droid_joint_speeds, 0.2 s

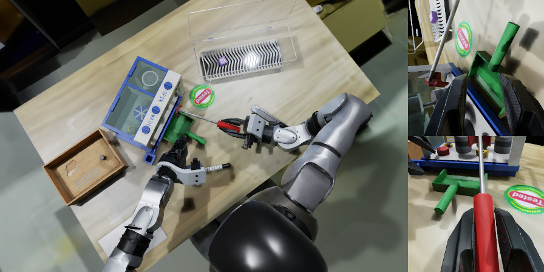R joints -13 -81 84 -14 39 -58 -33, 208 -166 54, 88 42 -22, 42 -91 -1, 17. L joints -68 51 -78 -21 10 8 -23, 252 -59 69, 24 -78 -58, -40 46 -79, 29. Camera 149 -13 835, 10 -12 -99, -76 -65 0

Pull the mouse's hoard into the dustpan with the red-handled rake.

[-0.01, 0.00, -0.01, 0.00, 0.00, 0.00, 0.01, 1.00, -0.31, -0.18, -0.16, 0.14, 0.20, -0.24, -0.31, 0.64]
